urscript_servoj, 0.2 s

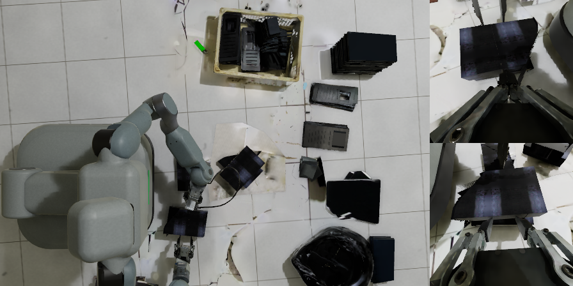R joints -80 25 -3 91 7 11 -39, 200 -264 100, 6 60 -80, 99 -11 -1, 52. L joints 43 -65 38 -84 7 12 49, 217 -123 100, -22 -64 -73, -95 32 0, 0. Camera 299 240 2021, 3 -2 -100, 100 -1 3
servoj([-1.3928, 0.4332, -0.0513, 1.5870, 0.1161, 0.1924, -0.6848]) # right
rq_move(124) # right
servoj([0.7526, -1.1366, 0.6606, -1.4625, 0.1247, 0.2063, 0.8490]) # left
rq_move(255) # left

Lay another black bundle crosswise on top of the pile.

servoj([-1.3903, 0.4487, -0.0499, 1.6110, 0.1278, 0.1984, -0.6813]) # right
rq_move(128) # right
servoj([0.7502, -1.1437, 0.6552, -1.4755, 0.1141, 0.1933, 0.8523]) # left
